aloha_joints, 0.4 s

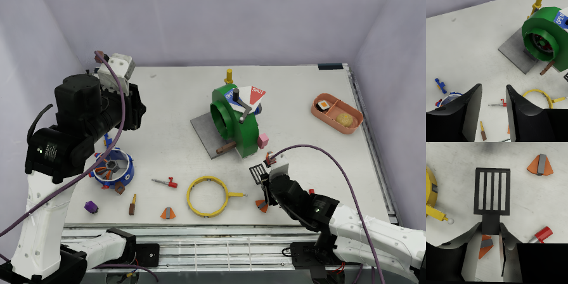R joints 55 48 22 -13 27 21, 195 -136 87, 76 31 -57, 37 -93 -1, 21. L joints -20 67 103 -61 -1 0, 268 211 413, 86 -30 -43, -33 -95 0, 31. Camera -165 18 971, 51 2 -86, -1 -100 -2
[-0.357, 1.164, 1.795, -1.070, -0.013, -0.004, 0.38, 0.957, 0.832, 0.385, -0.233, 0.465, 0.371, 0.26]

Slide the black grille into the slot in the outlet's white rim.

[-0.353, 1.166, 1.816, -1.090, -0.009, -0.004, 0.38, 0.850, 0.812, 0.484, -0.298, 0.298, 0.219, 0.00]
